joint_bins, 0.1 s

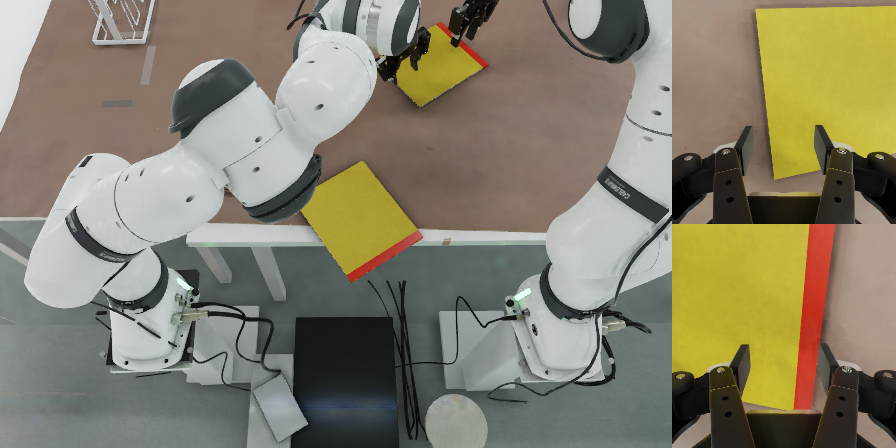R joints 8 26 0 -99 10 120 -35, 612 -258 40, -15 15 -98, 63 -75 -21, 55. L joints 78 -51 -114 -94 -58 125 -50, 496 -111 46, 14 -18 -97, 53 -82 22, 55. Camera -319 8 926, 43 3 -90, 3 -100 -2

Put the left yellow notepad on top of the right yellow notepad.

128 129 128 128 128 129 129 160 130 127 127 130 128 127 127 158
